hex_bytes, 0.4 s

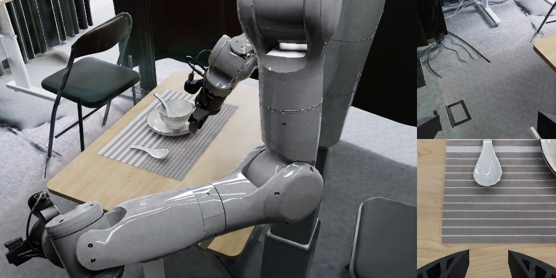R -31 693 994, -38 91 17, 42 0 91, 30. L -312 615 545, -56 57 59, 74 3 67, 80. Camera 843, 0 59 81, 100 0 0

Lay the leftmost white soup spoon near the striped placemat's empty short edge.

done
